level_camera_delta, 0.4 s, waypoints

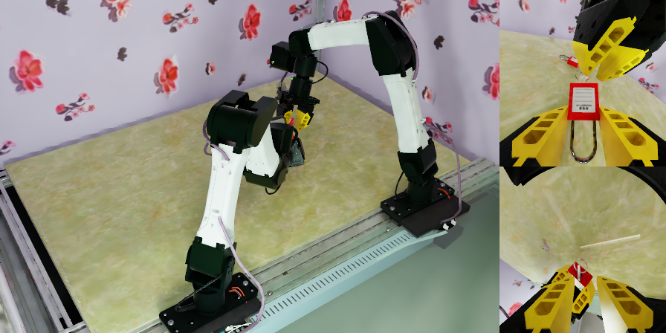R 112 786 1258, -21 92 -35, 94 29 20, 30. L 99 820 1204, 22 32 92, 93 -35 -11, 38. Camera 900, 0 59 81, 100 0 0

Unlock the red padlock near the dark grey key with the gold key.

R490501502509502506494 L500500500500500500462
